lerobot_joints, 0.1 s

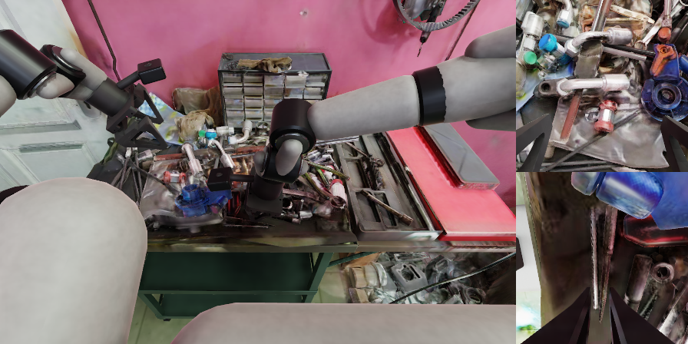R joints -80 18 -90 -101 62 52 -13, 383 66 52, 1 22 -97, 100 -6 -1, 15. L joints -6 77 18 -128 29 42 -76, 495 266 188, 20 -54 -82, -94 -34 0, 89. Torso joints 540. Base. Camera 65 61 505, 70 0 -71, 1 -100 0
{"right_j1.pos": -80.0, "right_j2.pos": 18.3, "right_j3.pos": -90.0, "right_j4.pos": -101.5, "right_j5.pos": 61.7, "right_j6.pos": 52.0, "right_j7.pos": -13.2, "right_grip.pos": 17, "left_j1.pos": -5.7, "left_j2.pos": 76.6, "left_j3.pos": 18.5, "left_j4.pos": -128.0, "left_j5.pos": 28.8, "left_j6.pos": 41.6, "left_j7.pos": -76.4, "left_grip.pos": 99, "t1.pos": 539.5, "forward.pos": 0.0, "left.pos": 0.0, "turn_left.pos": 0.0}

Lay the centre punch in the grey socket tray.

{"right_j1.pos": -79.6, "right_j2.pos": 17.7, "right_j3.pos": -89.9, "right_j4.pos": -100.6, "right_j5.pos": 62.1, "right_j6.pos": 52.0, "right_j7.pos": -11.7, "right_grip.pos": 16, "left_j1.pos": -5.7, "left_j2.pos": 76.6, "left_j3.pos": 18.5, "left_j4.pos": -128.0, "left_j5.pos": 28.8, "left_j6.pos": 41.6, "left_j7.pos": -76.4, "left_grip.pos": 99, "t1.pos": 539.5, "forward.pos": 0.0, "left.pos": 0.0, "turn_left.pos": 0.0}
